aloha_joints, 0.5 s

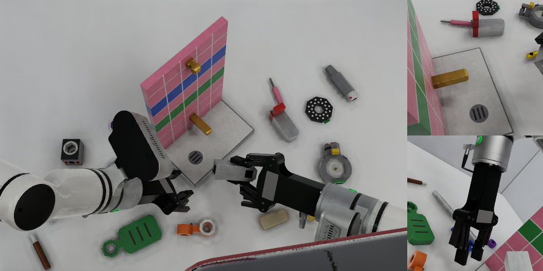R joints -1 104 -140 -68 -12 -26 -14, 304 -32 114, 56 74 -36, 75 -27 61, 24. L joints -36 -95 147 73 -75 -29 37, 313 63 55, 19 -52 -83, -93 -37 3, 33. Camera 100 55 831, 35 -6 -93, -16 -99 0
[-0.622, -1.655, 2.560, 1.274, -1.312, -0.508, 0.647, 0.53, -0.012, 1.811, -2.438, -1.179, -0.201, -0.461, -0.242, 0.39]

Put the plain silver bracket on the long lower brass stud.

[-0.614, -1.666, 2.560, 1.246, -1.341, -0.494, 0.683, 0.54, -0.011, 1.793, -2.485, -1.313, -0.100, -0.195, -0.062, 0.00]
